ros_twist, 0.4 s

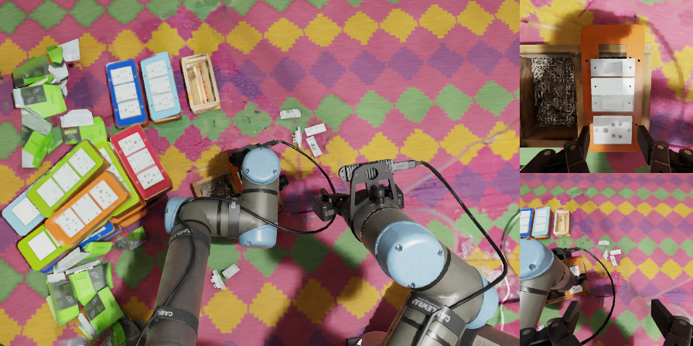R 379 -152 432, 49 0 -87, 0 -100 0, 87. L 454 -2 86, 0 0 -100, 24 -97 0, 61. Camera 228 41 1315, 23 -4 -97, -16 -99 0

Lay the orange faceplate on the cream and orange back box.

right_twist: {linear: {x: 0.000, y: 0.000, z: 0.000}, angular: {x: 0.00, y: 0.00, z: 0.00}}
right_gripper: {position: 0.087}
left_twist: {linear: {x: 0.001, y: 0.000, z: -0.009}, angular: {x: 0.00, y: 0.00, z: 0.00}}
left_gripper: {position: 0.061}
